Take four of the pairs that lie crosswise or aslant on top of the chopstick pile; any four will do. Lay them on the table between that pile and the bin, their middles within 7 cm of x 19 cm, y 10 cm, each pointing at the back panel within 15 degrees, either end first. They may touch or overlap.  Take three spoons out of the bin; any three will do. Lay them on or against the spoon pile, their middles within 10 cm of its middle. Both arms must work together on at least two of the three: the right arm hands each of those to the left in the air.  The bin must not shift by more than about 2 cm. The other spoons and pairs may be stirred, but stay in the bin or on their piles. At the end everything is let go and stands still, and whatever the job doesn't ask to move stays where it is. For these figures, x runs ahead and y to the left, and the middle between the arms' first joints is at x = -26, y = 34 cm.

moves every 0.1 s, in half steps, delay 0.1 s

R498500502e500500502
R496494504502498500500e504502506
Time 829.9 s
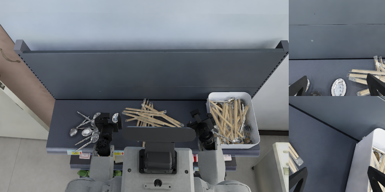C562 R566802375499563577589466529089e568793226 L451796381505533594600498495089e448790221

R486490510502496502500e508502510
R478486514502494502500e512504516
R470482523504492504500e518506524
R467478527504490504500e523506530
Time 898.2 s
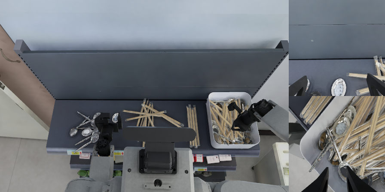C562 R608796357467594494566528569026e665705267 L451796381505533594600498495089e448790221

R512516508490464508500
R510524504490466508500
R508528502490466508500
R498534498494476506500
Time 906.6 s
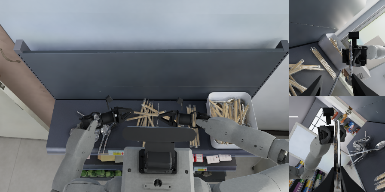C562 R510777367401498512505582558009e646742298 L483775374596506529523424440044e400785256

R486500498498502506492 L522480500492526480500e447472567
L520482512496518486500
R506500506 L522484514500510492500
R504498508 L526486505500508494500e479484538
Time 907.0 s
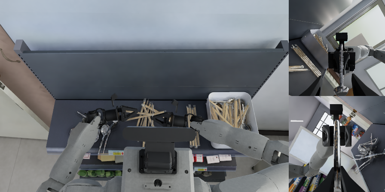C562 R505777365401493512501583556009e643747298 L488773374599496515505419442044e393782266

R504496506 L526494499498506494500e469478535
R502496506 L512498504500504498500
R502498504 L500492514
L510492508e480484522
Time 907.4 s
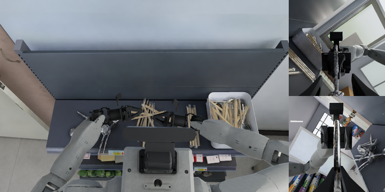C562 R505777366401493513501583556009e643746298 L493772373599492510499418443044e390780271

L514494502e474478523
L506498500
L496494508
L502494506
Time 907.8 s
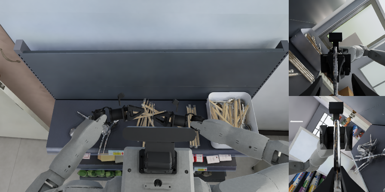C562 R505776366401493513501583556009e643746298 L496771373599491510498418443044e388778274

L504496502e484486514
L502498502e484486512
hold
L494496506
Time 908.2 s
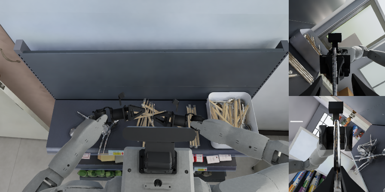C562 R505776366401493513501583556009e643746298 L497771373599491510498418443044e386776275

hold
hold
hold
L524500505500500502488
L544500507500500502488
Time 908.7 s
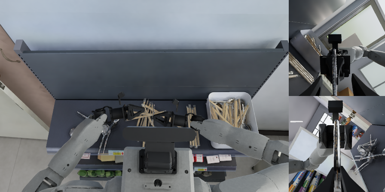C562 R505776366401493513502583556009e643746298 L496771374599492511499418443041e386776276

L548496507502502500493
L544496503e517508526
L526498503e500496522
L518494506
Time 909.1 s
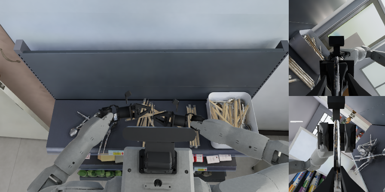C562 R505776366401493513502583556009e643746298 L505771374599492509499418442032e390779279

L514494508
L518496504
L518496502
L520498500e500496514
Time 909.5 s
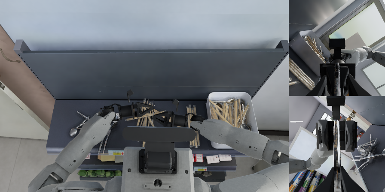C562 R505776366401493513502583556009e643746298 L507770376599493510500419442032e391779282

L516498500e496494514
L510496504
L506496506
L504498504500498500468
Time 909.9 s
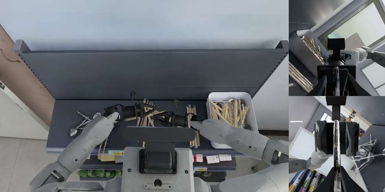C562 R505776366401493513502583556009e643746298 L511770375599492509499418442032e391779284

L502498502500500500468
L502500498500500498483
L502498498500500498494
L502500500500500500494
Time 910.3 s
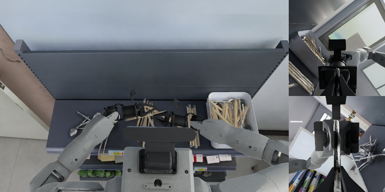C562 R505776366401493513502583556009e643746298 L511770376599493510500419442006e391779284

L502500500500500500494
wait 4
R500500498500500500522
R500500498500500500522
R500502500500500500517
hold
hold
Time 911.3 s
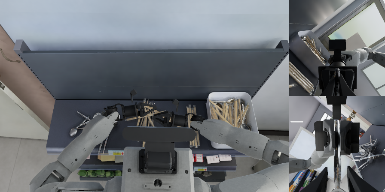C562 R505776366401493513501582557029e643746298 L511770376599493510500419442006e391778284

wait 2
R528502495 L470504497
R558506491498500498500 L440508495500500504494
R580510492 L420514494500500508494
R556510497 L444518495498500508494
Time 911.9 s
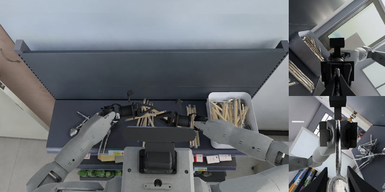C562 R512776365401492513501582557029e646743295 L505770376599493510500419441006e388776283

R552514493496502488492 L460524495500502514494
R560514487492502482492 L460526495502504522494
R566508485492502480495 L456528495505506526494e448448513
R578514490489504474500 L448532501505506532494e442438519
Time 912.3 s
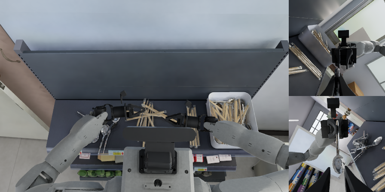C562 R523778363401500514508584554021e652736289 L496775375600504508508420441006e380770282

R578516492485506468500 L444528509509506536494
R550508493490504478500 L462518507505504524494
R548504489492504480500 L466520505505504524494
R560512485485504472500 L460530501505506532494e464448521
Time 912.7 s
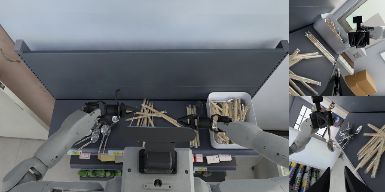C562 R537781363404520517526585547021e658725281 L487779376597523505521425437006e371760285

R544506487490502480500 L470524499503506524494e466450521
R556506493492504478500 L456514509507504526494
R564514491487506470500 L450518513509504532494
R546506491492504480500 L466518505505504524494
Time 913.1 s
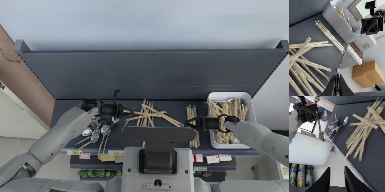C562 R546784360409538517541583538021e661719276 L481785376592540503532432434006e366752288

R550502491492504480500 L466522501503504524494e478458516
R564512489485504472500 L458532501505506532494e476450520
R546506493492502480500 L462518505507504526494
R548502493492504480500 L458506517509502526494
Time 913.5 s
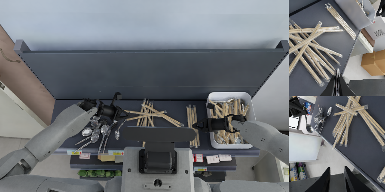C562 R557787358417554515555577530021e663713271 L475792375583556500541440431006e363746291

R562512489487504470500 L456520509507506532494
R546504489492502480500 L468520499503506524494e486466514
R550502493492504480500 L466518501504504522494e484462514
R562510489487506472500 L452518509509504530494
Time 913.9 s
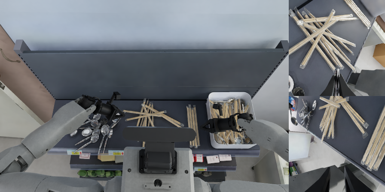C562 R567789356427567513568569524021e664708267 L468796375572570499548450428006e361741294

R544504491492502480500 L462510515506502524494
R548502493492502480500 L466514509505504524494
R562510487485504472500 L456528503505506532494e492472516
R546506491492504480500 L466520501505504524494e490468516
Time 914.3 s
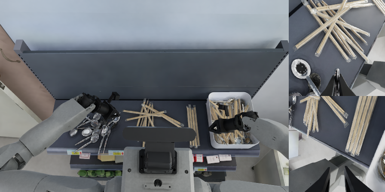C562 R578791353440580509580558517021e665705264 L461800377558582501554463424006e360737296

R546504493492504480500 L462512509506504524494
R562510487487504472500 L448514517509504532494
R544504491492502480500 L462508515506502524494e491448530
R544504493492504482500 L456516509507504530494e491430542
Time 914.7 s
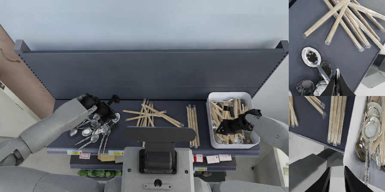C562 R588794351455589504589545510021e665703263 L455805377544590502556474421006e359732300

R560512489485504472500 L442524513509506540494e493412556
R546508491490502480500 L446516517509506536494e495420550
R522518498494502488500 L430534517511506544494e499412560
R512532496494502486500 L416548518513508552494e503408568
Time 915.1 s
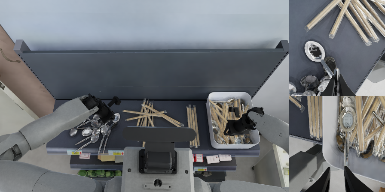C562 R598796349468595498595532505021e665703263 L452808377536593502556480420006e358726304

R506530496494500488500 L416548518511508550494e505414566
R494520496 L416556518511506546494e507436554
R496512494 L420560520511506540494e507458542
R502510496 L428560519509504532494e507478528
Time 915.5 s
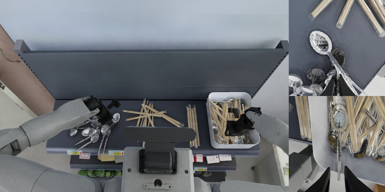C562 R599799349474597496596526504021e665705265 L447813377523597503557489418006e358721308

R504510498 L444550517506502522494e506498514
R502508498 L474524517504500510494
R502506498 L494514504
R502506498 L496518496
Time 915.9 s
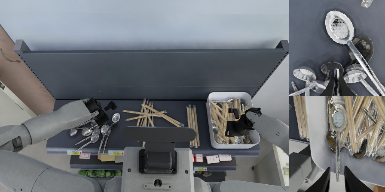C562 R600800349474596496596526504021e665705265 L438821380511599507557499418006e359720311

R502506496 L494518496e500522488
R502506496 L492520494e500524486
R500506498 L492520488
R500508498 L492518482
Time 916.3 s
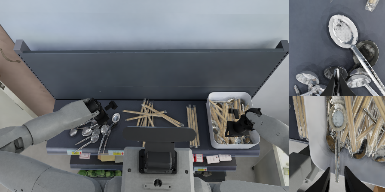C562 R600801349474596496596526504021e665705265 L438823381511599508556501417006e360722310

R502508498 L494508490
R502508496 L496504496
R500506498 L496502498
L496502498
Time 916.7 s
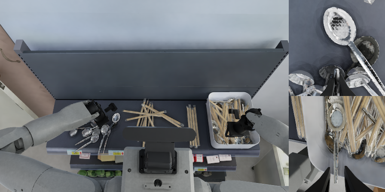C562 R600802349474597496596526504021e665705265 L437825379511599507556500417006e360723310

L496502498
L498502498
hold
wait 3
R492520498 L500500500500502502518
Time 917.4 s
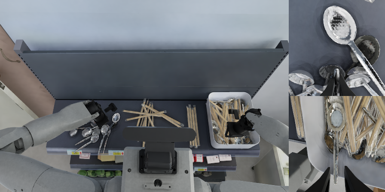C562 R600802349474597496596526504021e665705265 L437825379511599507556500417006e360723310

R486540496502502500500 L500500498500502502518
R482544494 L502476500502500498515
R484536494 L504452500
R490526502 L514434494506500492500
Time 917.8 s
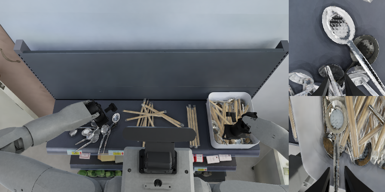C562 R598809348474597496597526503021e664708267 L438823378511599506555499417023e359722309

R494522502 L518420498514500488500
R494518502 L518424494514498486500
R496514498 L518436484510498486500
R496510498 L522436480510500484500e479488452
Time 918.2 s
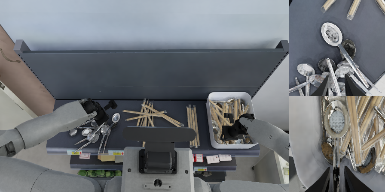C562 R597813348474597497597526503021e664710268 L442809377519597513556500417023e355716304

R496504500 L520436484512500484500e481490452
R498502502500500500479 L512466486506500490500
R500500500500500500479 L498502480
R500500500500500500493 L494512490
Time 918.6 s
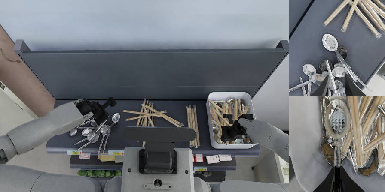C562 R596814348474597497597526503008e664711269 L445798376527594520556501417023e352714297

R500500500500500500493 L502504498
R500500500500500500493
R502484500
R502468500
R504456502
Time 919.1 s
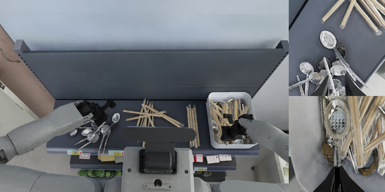C562 R596814348474597496597526503008e664710269 L445800375527595518556500417023e352714297

R504448506504500500493
R510434514510500500493
R512426512512500500493
R512446508510500500493
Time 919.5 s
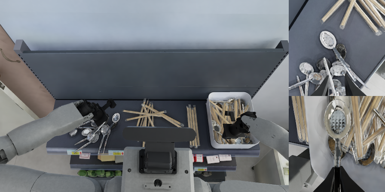C562 R597804349474597500597526504008e665707266 L445800375527595518556500417023e352714297

R510450508510500500493
R508450508510500500493
R508450508510500500493
R508464508508500498493
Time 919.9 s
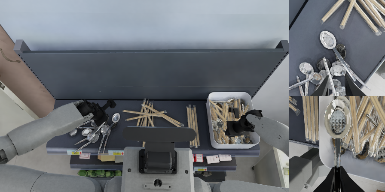C562 R598795350473596505596526506008e665701261 L445800375527595518556500417023e352714297

R508472506
R506472506506500500493
R502472506506500500493
R506474504
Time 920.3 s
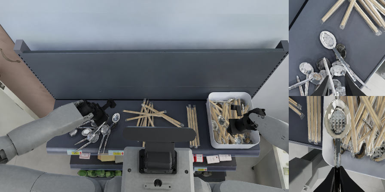C562 R599789351474596509596526507008e666699259 L445800375527595518556500417023e352714297

R506478506504500500493
R502478504
R504478502504500500493
R504478504
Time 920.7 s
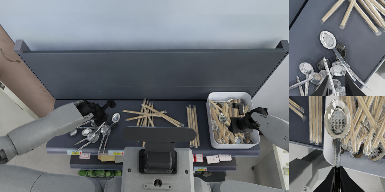C562 R599786352474596511596525507008e666697257 L445800375527595518556500417023e352714297

R502484504504500500493
R502490504
R500494500
R502494500
